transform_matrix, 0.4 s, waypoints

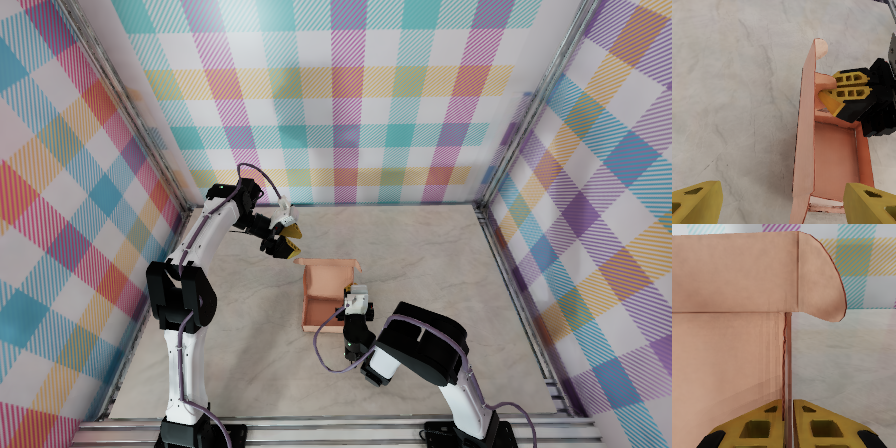R 348 -54 98, 100 0 -5, 0 -100 0, 1. L 425 99 209, -9 -82 -57, -98 -3 19, 57. Camera -56 -8 860, 64 0 -77, -1 -100 -1
right matrix: 0.046 -0.004 0.999 0.348 0.003 -1.000 -0.004 -0.054 0.999 0.003 -0.046 0.098; gripper: 0.001
left matrix: 0.173 -0.981 -0.088 0.425 -0.578 -0.029 -0.816 0.099 0.798 0.192 -0.572 0.209; gripper: 0.057

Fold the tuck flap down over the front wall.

right matrix: 0.047 -0.010 0.999 0.347 0.010 -1.000 -0.011 -0.056 0.999 0.010 -0.047 0.096; gripper: 0.000
left matrix: -0.064 -0.998 0.009 0.417 -0.574 0.029 -0.819 0.078 0.817 -0.058 -0.574 0.199; gripper: 0.058
